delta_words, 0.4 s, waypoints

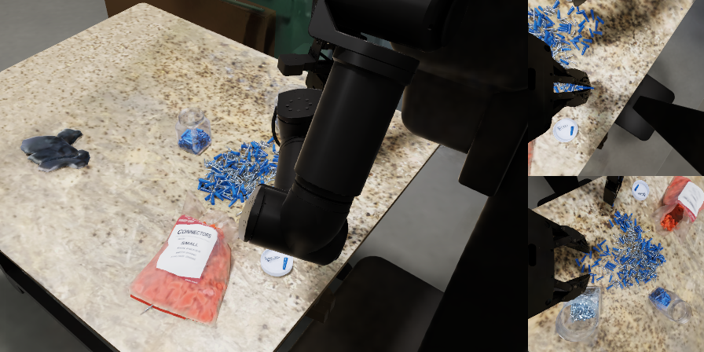R 106 817 966, -23 97 -8, -34 0 94, 56. L 111 847 759, 15 99 -1, -7 0 -100, 6. Camera 898, 0 71 71, 100 0 0

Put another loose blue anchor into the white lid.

R right 0 tipaway 0 open 1 L left 62 up 1 near 87 ccw 2 close 4
